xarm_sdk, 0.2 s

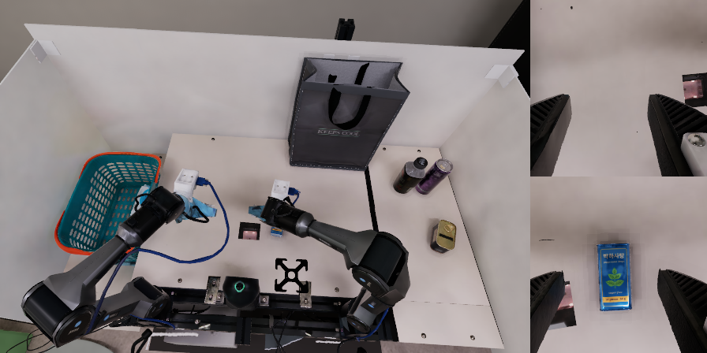R 265 -55 222, 39 -7 -92, -15 -99 2, 78. L 242 194 295, 41 -4 -91, -14 -99 -2, 64. Camera -131 -11 1084, 53 0 -85, 5 -100 3
right.set_servo_cartesian([265.4, -55.5, 221.8, 178.9, -23.1, -8.2])
right.set_gripper_position(690)
left.set_servo_cartesian([242.4, 194.4, 294.5, -179.0, -24.5, -8.5])
left.set_gripper_position(568)

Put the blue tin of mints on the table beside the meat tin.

right.set_servo_cartesian([265.5, -56.5, 213.7, 178.8, -23.2, -7.3])
right.set_gripper_position(681)
left.set_servo_cartesian([241.4, 194.3, 295.6, -179.0, -24.4, -8.5])
left.set_gripper_position(572)
